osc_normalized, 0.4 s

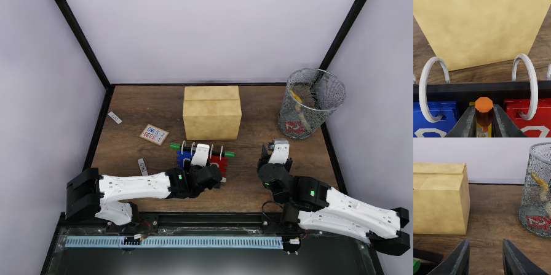R 201 -201 272, 96 2 -28, 2 -100 1, 28. L 216 31 170, 85 -15 -51, -18 -98 -1, 13. Camera -172 3 959, 52 1 -86, 0 -100 -1

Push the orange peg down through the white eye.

[0.000, 0.000, 0.000, 0.000, 0.000, 0.000, 0.40, 0.004, 0.000, -0.005, 0.000, 0.000, 0.000, 1.00]
